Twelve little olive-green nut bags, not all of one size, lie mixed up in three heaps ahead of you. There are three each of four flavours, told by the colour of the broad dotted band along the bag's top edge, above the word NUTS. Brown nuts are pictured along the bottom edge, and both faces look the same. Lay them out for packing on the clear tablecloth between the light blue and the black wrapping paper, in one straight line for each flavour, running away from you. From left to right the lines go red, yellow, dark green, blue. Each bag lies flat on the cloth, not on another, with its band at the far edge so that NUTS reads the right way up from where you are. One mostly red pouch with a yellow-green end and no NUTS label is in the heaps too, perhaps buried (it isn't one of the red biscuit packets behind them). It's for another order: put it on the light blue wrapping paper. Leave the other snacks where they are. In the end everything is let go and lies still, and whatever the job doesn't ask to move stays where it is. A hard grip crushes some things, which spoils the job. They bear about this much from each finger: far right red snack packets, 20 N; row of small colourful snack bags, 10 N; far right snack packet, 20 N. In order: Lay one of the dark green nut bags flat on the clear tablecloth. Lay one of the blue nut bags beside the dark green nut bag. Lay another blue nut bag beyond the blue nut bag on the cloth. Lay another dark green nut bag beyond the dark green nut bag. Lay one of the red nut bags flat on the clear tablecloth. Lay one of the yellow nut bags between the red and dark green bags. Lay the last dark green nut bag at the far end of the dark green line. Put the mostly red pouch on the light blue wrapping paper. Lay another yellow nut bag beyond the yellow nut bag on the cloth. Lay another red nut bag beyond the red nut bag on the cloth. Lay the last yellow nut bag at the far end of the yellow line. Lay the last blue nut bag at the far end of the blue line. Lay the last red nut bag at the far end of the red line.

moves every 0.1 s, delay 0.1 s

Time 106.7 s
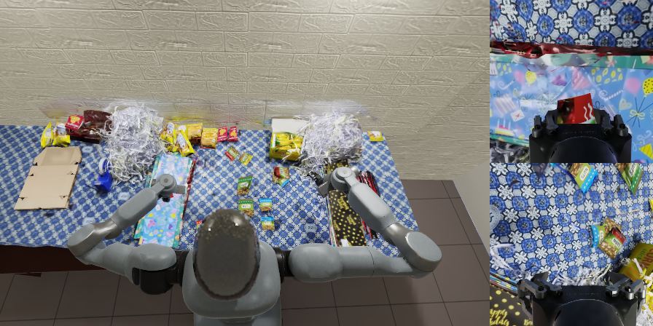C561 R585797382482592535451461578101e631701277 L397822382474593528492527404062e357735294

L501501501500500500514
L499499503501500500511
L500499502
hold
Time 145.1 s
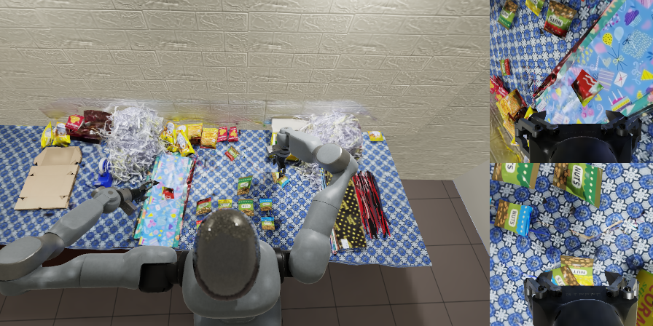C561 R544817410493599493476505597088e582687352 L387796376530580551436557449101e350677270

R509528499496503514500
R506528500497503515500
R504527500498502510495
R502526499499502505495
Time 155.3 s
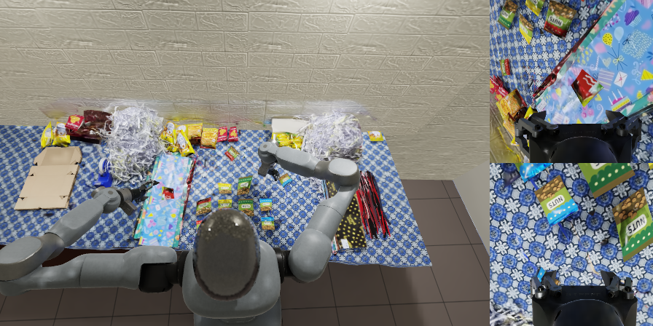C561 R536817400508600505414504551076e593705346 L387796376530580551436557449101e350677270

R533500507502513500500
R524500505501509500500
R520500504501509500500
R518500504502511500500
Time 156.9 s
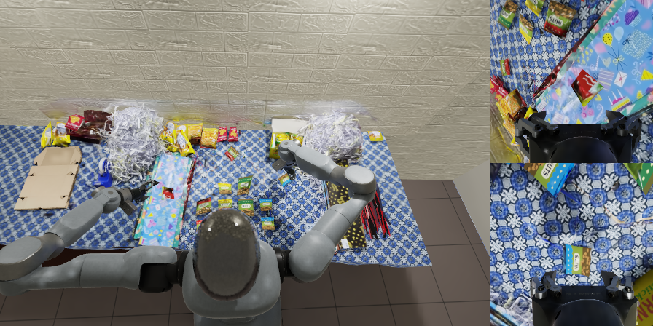C561 R559817404511599508444499583076e604704338 L387796376530580551436557449101e350677270

hold
hold
hold
hold
hold
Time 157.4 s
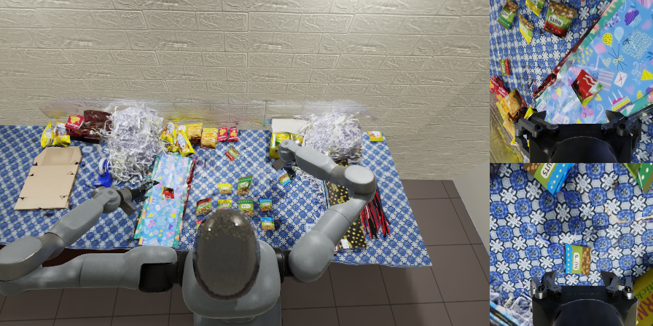C561 R559817405511599508445499583076e604704338 L387796376530580551436557449101e350677270

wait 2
R501513500
R502525501
R505531500
R506531500499500498500
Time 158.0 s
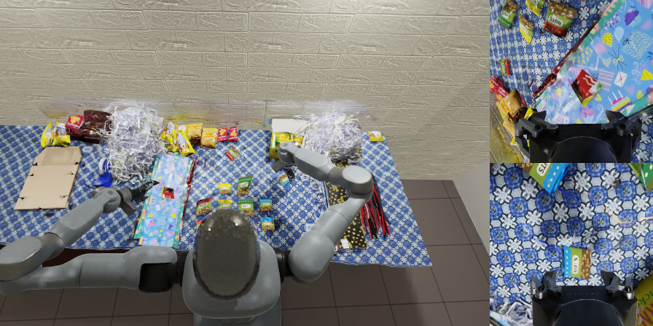C561 R559823405510599508445499583076e603707339 L387796376530580551436557449101e350677270

R505527501499501498495
R503523501500500499495
R504516501500500500495e498512499
R504513499499500500495e499511499
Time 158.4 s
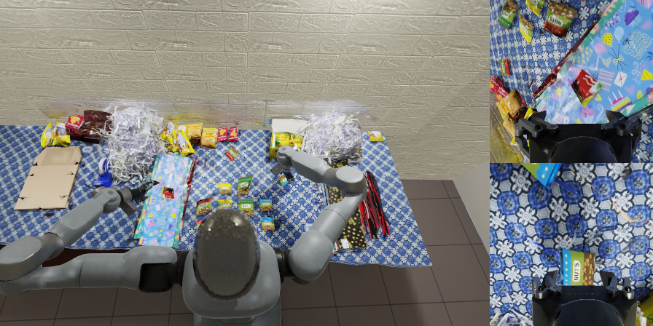C561 R560833405512599508445500584072e600712341 L387796376530580551436557449101e350677270

R501507500500500500495
R501502501500500500495
R500500501500500500495
R500500500500500500495
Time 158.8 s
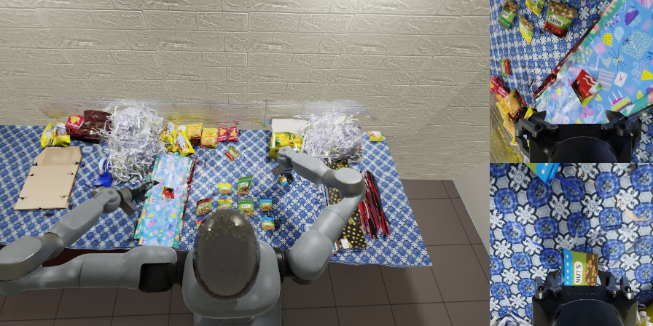C561 R561835406512599507445500584066e600714341 L387796376530580551436557449101e350677270

R500501500500499500495
R500501499500499500495
R500501499500500500495
R500501499500500500495
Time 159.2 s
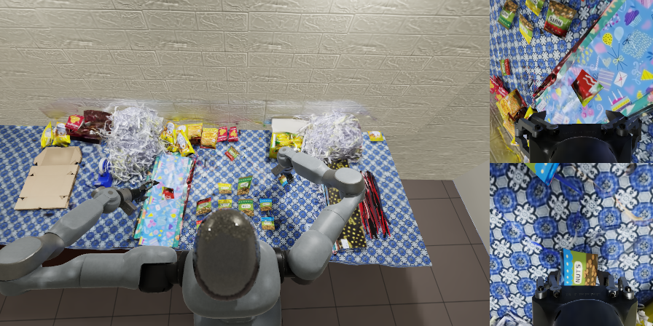C561 R561835406512599508445500584062e599714341 L387796376530580551436557449101e350677270

R501501499500500500508
hold
hold
hold
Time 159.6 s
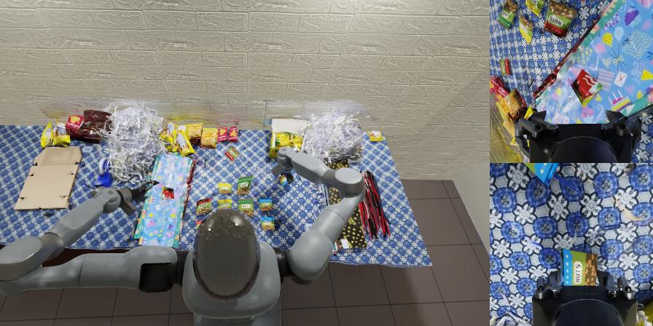C561 R560835406512599508445500584061e600714341 L387796376530580551436557449101e350677270

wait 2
R500493498
R499486498
R498474501
R498466505
R498463506
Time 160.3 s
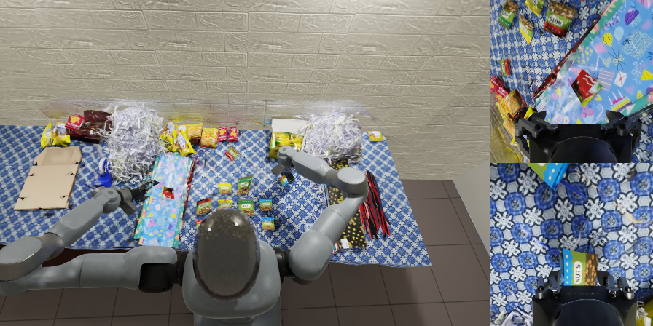C561 R561829404512599506445501583061e601711340 L387796376530580551436557449101e350677270

R498463505
R499476504
R499489505
R499497503
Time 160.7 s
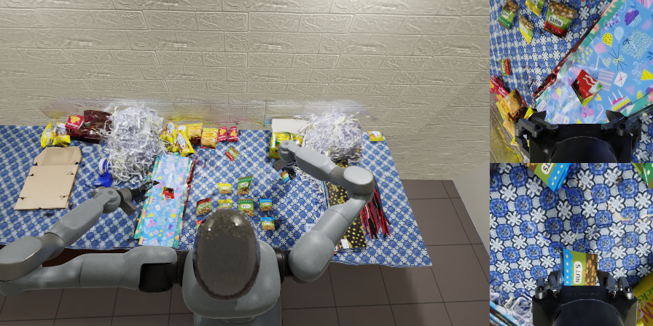C561 R560819405512599507445501583061e604706338 L387796376530580551436557449101e350677270

R499497503
R499497503
R499497503
R499497502
R500498502
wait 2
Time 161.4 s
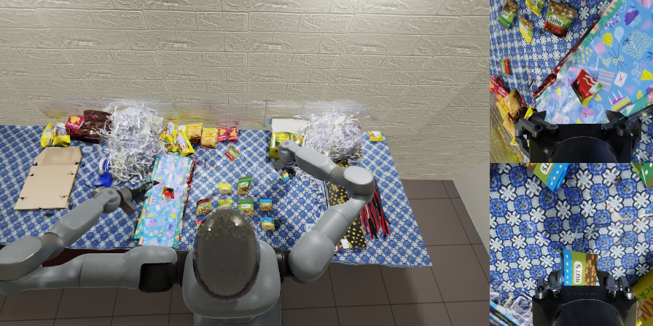C561 R560819405512599507445500584061e604706338 L387796376530580551436557449101e350677270

hold
R497499499500495501500
R495498498500489502500
R494498497500484502500
R494499495500482502500
R493500495500482503500
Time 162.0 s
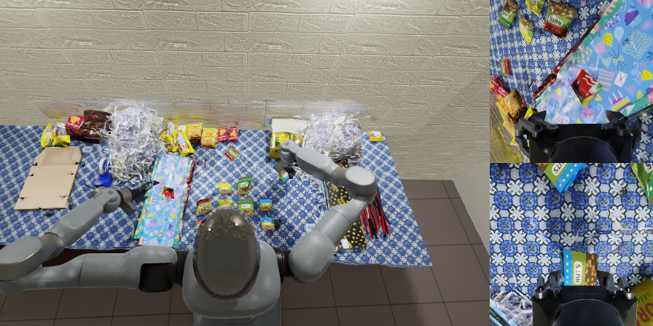C561 R558818405507599509431498573061e605705337 L387796376530580551436557449101e350677270

R493500494501482503500
R492501494501481502500
R491501493501481502500
R490501494501481502500
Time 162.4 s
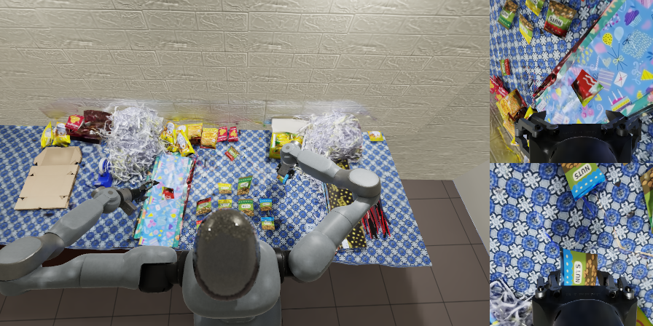C561 R554817403501599512414494551061e607704335 L387796376530580551436557449101e350677270

R491502493501482501500e505505494
R489502492501482501500e505506495
R487503491501481502500
R488503492501481501500
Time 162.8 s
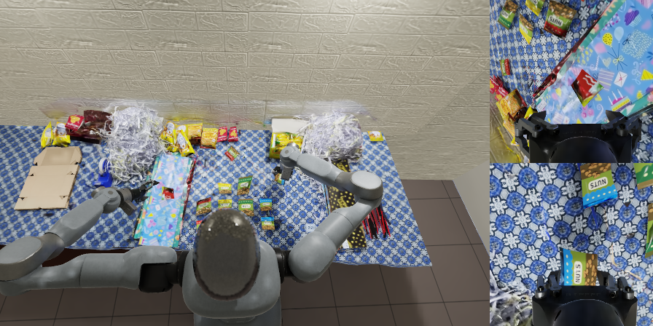C561 R550817401495599513404492526061e609705333 L387796376530580551436557449101e350677270

R489503492501481500500
R489503492501481500500
R488503492501481501500
R489503492502482500500
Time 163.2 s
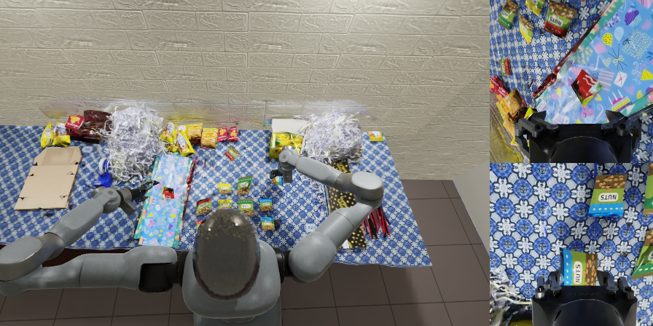C561 R545818398491599514400491498061e609705332 L387796376530580551436557449101e350677270

R490503492502482500500
R489504491501481500500e496490505
R490504491500481499500e493486508
R491503493501481498500
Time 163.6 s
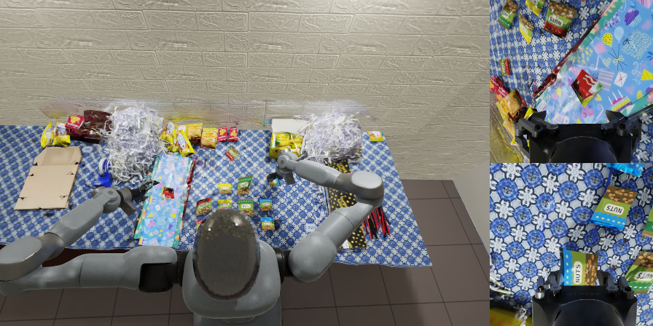C561 R541819396487598513405491471061e609703333 L387796376530580551436557449101e350677270

R490503494501481498500
R491504492501481498500e491488509
R490504493501481499500e488483511
R493505494500481498500
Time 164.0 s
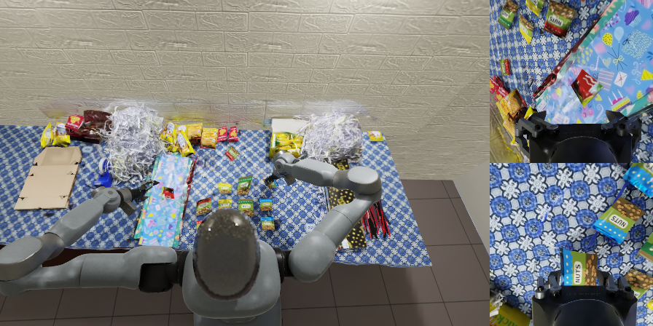C561 R537820394485598512416494446061e606699336 L387796376530580551436557449101e350677270

R494506495500481497500
R494506496500481498500
R495506496500481498500e480479514
R497507497500482498500e476475516
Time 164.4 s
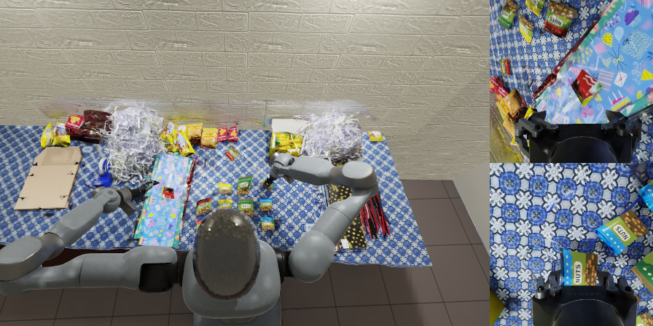C561 R533822392484598508434495425061e601695340 L387796376530580551436557449101e350677270

R499506499501481497500
R500507499500481497500
R499507497499481497500e474482514
R499506499500481498500e471481514
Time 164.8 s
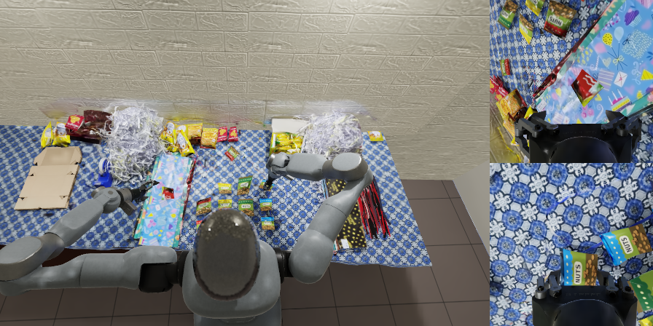C561 R532825391485599503457497410061e593688346 L387796376530580551436557449101e350677270

R501506500500481497500
R502507499499482497500
R500507499499481498500
R501506500499482498500
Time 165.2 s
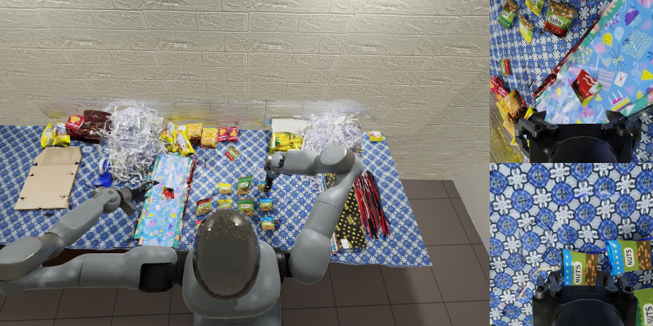C561 R531827391487599499483497401061e584683350 L387796376530580551436557449101e350677270

R502506500499483498500
R501508500500488499500
R501510500500495499500
R501510498499498500500
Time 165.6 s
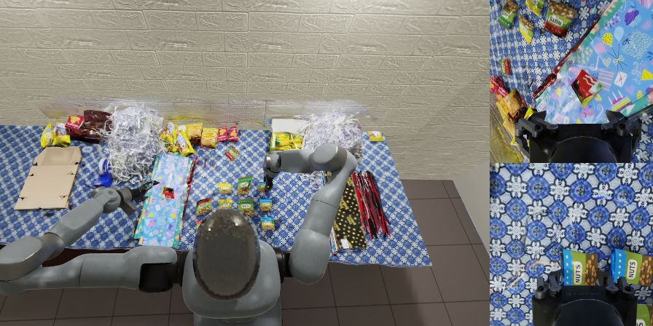C561 R531829391489599496503496400061e579683353 L387796376530580551436557449101e350677270

R501508498
R502507498
R501508498
R501508499
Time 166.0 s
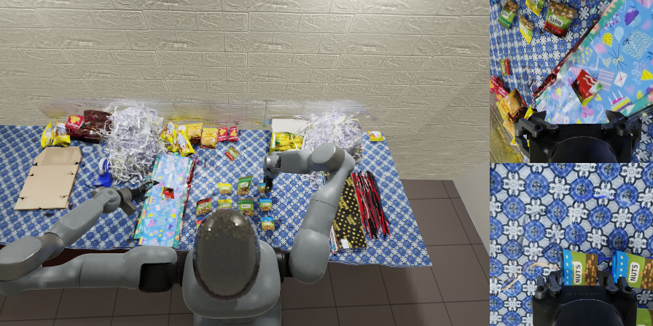C561 R531832391489599495504496400061e578685354 L387796376530580551436557449101e350677270

R501507499
R501505499500499499514
R501503499500499499512
R501502499500499499508
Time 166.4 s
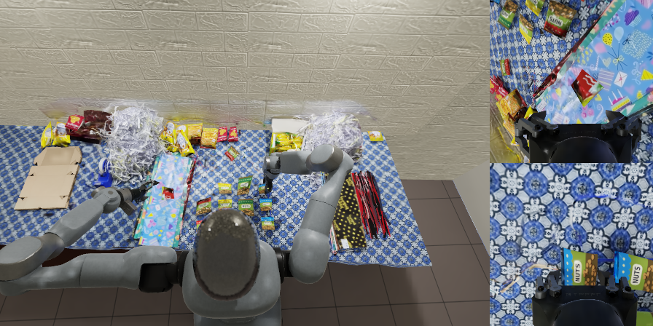C561 R531833391489599495505496400068e578686354 L387796376530580551436557449101e350677270

R502502499
R502502498
R501502499
hold
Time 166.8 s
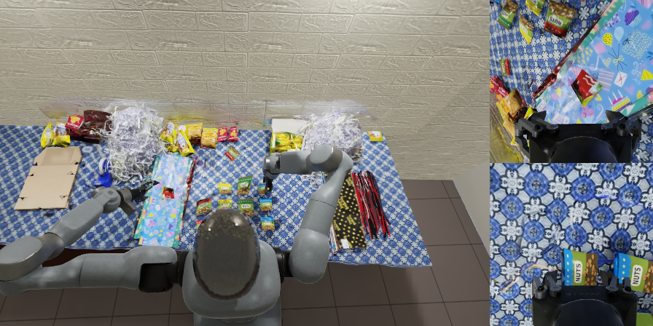C561 R531834391490599495505496400072e577687354 L387796376530580551436557449101e350677270

hold
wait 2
R501495500 L506501501498496497500
R501491500 L512502503497492493500
R501484501 L520502506496490490500
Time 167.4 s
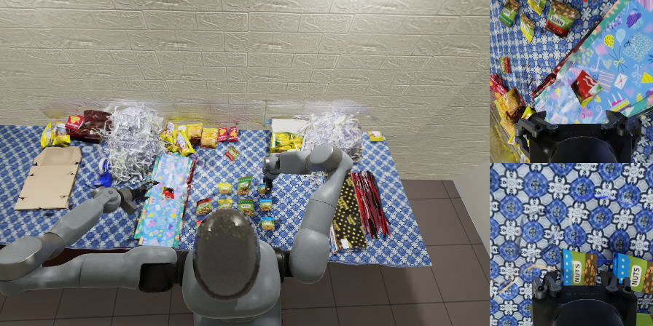C561 R531833391490599495505496400072e577686354 L388797376530581551440558445101e349678270

R503480501 L522502507495489489500
R508472500 L524501509495488488496
R514467498 L523502508494488489500
R511477500 L515501505496493493500
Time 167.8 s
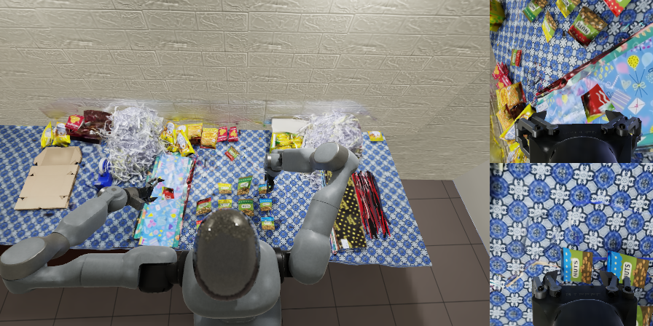C561 R533824391490599495506496400072e580680351 L397798378534580550460560431100e348684271

R516482498501501500500 L513500505498495494500
R524481494502500498500 L513501506497493493500
R531477495502501497500 L516502507496492492500
R517485497 L509500506498495496500
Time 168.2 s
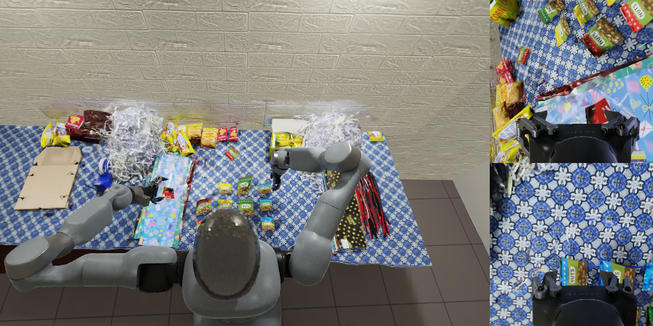C561 R542816389492600497505497400072e585672346 L403799380537579549474559424098e347690272

R520489497502500499529 L509500506497495496500
R528489494503500498529 L513500507496493494500
R535487493503501497521 L517501508496492492500
R521491495502500498506 L510501505497495495500
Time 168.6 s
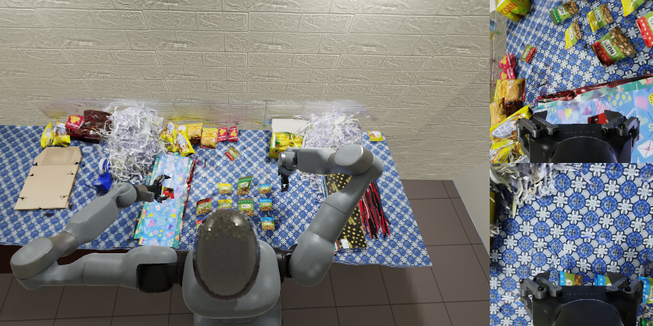C561 R552811388496600500505500400098e591667340 L408799382539579548485556419098e347696273

R521491496502500498500 L510501506497495496495
R528489495502500497500 L513501509496492494495
R535487494503501497500 L518501510496492493500
R521491495e514494484 L511500507497495496500
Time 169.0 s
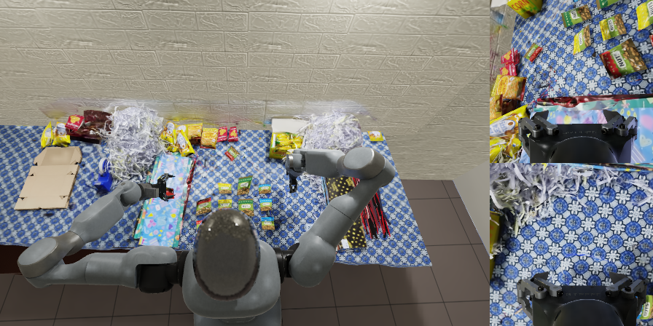C561 R563807386500600503505503400101e595663334 L414800384541578547498552415094e347703275

R521491495502501498500 L513500509496494495500
R528489495503500496500 L517502512495491493500
R528489495503501497500 L519502512495492493500
R525490494503501497500 L521503515494490493500
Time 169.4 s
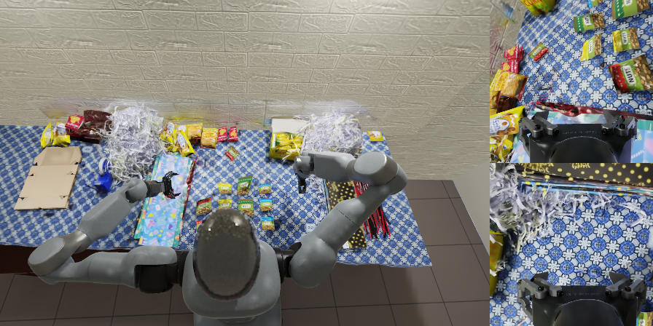C561 R574804384505600507505506400101e600659328 L420801387542578545511546412094e348712278

R526489495504500495500 L526503521493488492500
R517493496503500497500 L520502514495493494500e510535511
R511495497503500498500 L517502516495493495495e512534513
R512495497503500497500 L520505521493490495495
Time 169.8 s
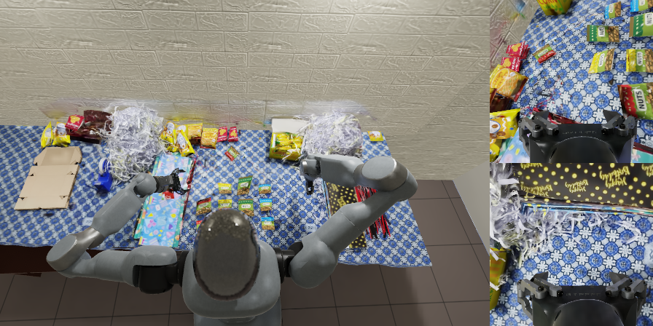C561 R582800382511599511506511401101e602656322 L429803393543579544526536410093e351726283

R511495497503501497500 L525504521494491495500
R509496498503501497500 L521505522495492497500
R508497498502500497500 L522506524494492498500
R507497497502500498500 L525506526494492497500
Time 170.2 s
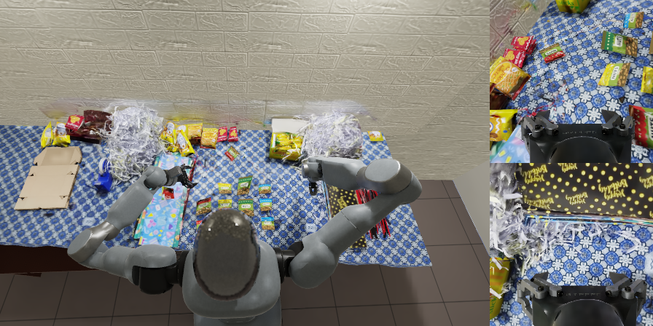C561 R587798381516598515506514401101e603655319 L438805402542581542539526412089e358739292

R504498498 L514504516497495498500
L513506516496495499500
L517507523495493500500
L521506528495493501500
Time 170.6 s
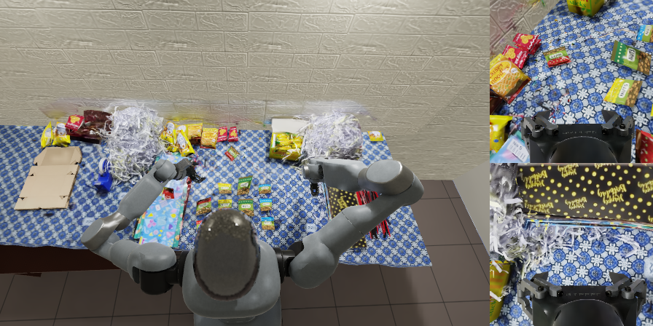C561 R589798381517597516506516401101e604654318 L447806410541582540548518414089e363741304

L506507516497496502500
L508507517497496502500
L516509522495493500500
L523506529495493500500
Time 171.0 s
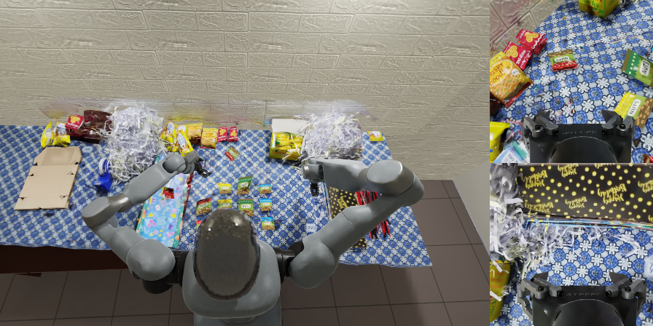C561 R588798381517597516506516401101e604654318 L454809418538584538555513417089e366727320

L508505518497496502500e515478529
L508505518497495502500e517483526
L515507524496493500500
L524507528496493500500
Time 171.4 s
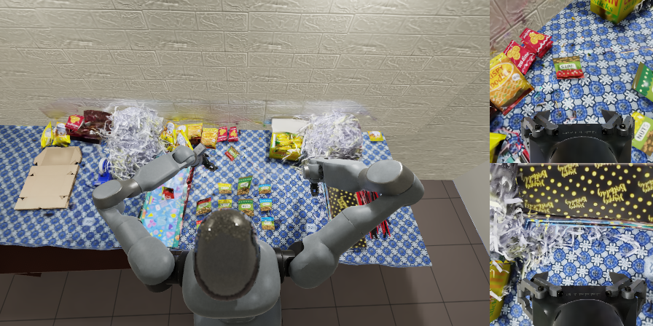C561 R588798381517597516506516401101e604654318 L462811426535586536561508422089e374719333

L508505518497495501500e521484523
L508505519497495501500e523487521
L512506523497493501500
L519505523497494501500
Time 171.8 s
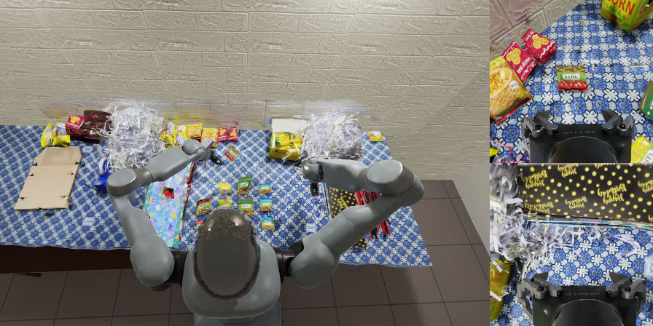C561 R588798381517597516506516401101e604654318 L469813434532588534568504427089e385715343

L507503515498496501500e521488515
L502503514499496501500
L504504514499496501500
L509504511498497500500
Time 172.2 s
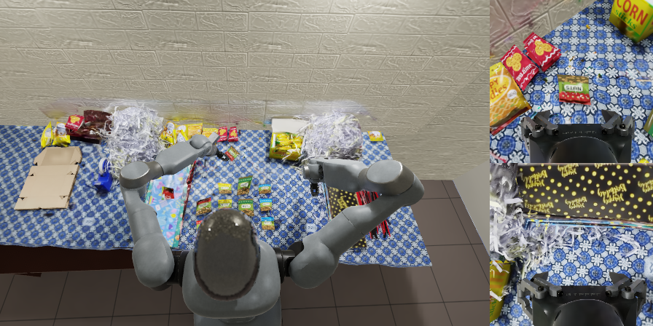C561 R588798381517597516506516401101e604654318 L474814440530589534572502431089e395712350

L507503510498497500500e519489511
L503501508499497500500e516484510
L501500508
L500501506499498501500
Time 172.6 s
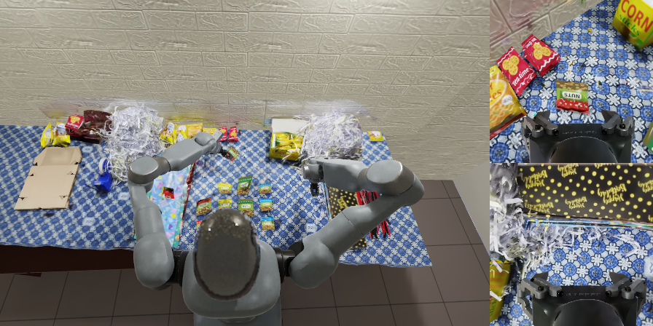C561 R588798381517597516506516401101e604654318 L477815444529590533575500433089e402710353

L503502505
L504502504e515488507
L504502504499499500500e515485507
L501500506
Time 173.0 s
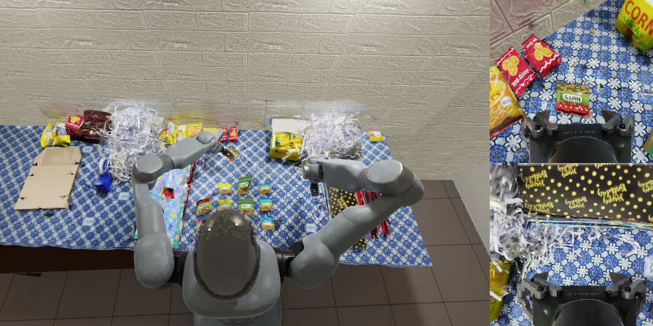C561 R588798381517597517506516401101e604654318 L479816445528591532576499435089e406708355

L500500505500499500500
L500501502
Le505493502
L502501499e505493502
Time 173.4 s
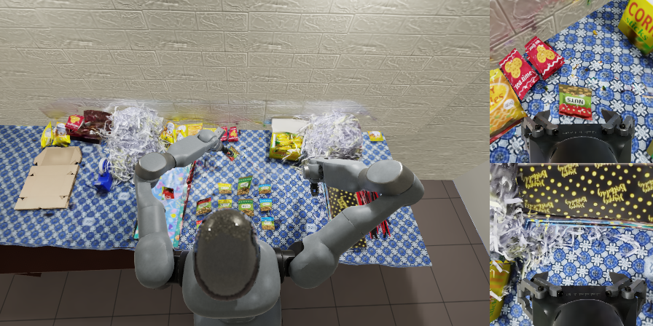C561 R588798381517597517506516401101e604654318 L479816447528591532577499436089e409706356

hold
hold
hold
hold
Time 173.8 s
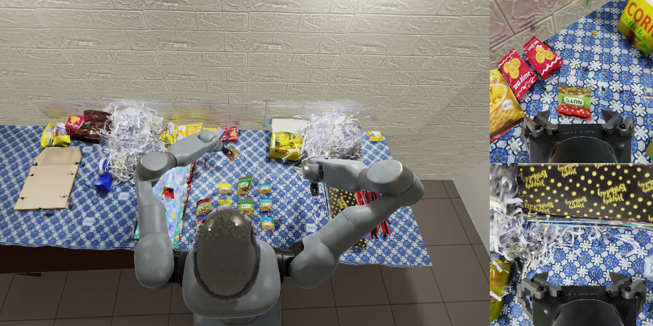C561 R588798381517597517506516401101e604654318 L479816447528591532576499435089e410705356

hold
hold
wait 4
L503512505499500501500
L506524509497501502500
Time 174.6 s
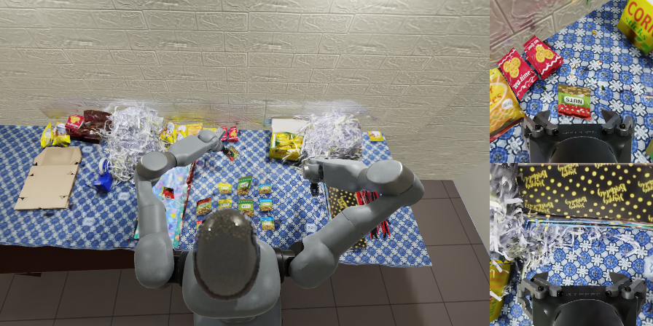C561 R588798381517597517506516401101e604654318 L480816447528591532576499435089e412706356

L506532510496501503500
L501530514497500503500
L499525514
L498522512
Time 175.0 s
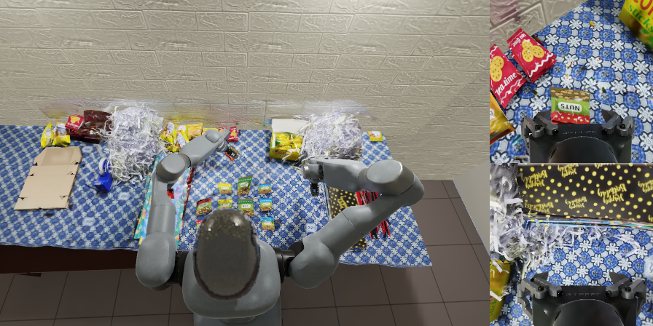C561 R588798381517597517506516401101e604654318 L485827450527593526574498433089e425714358

L497516509501498501495
L498512506500499501495
L498506503500499500492
L497503502500499501492
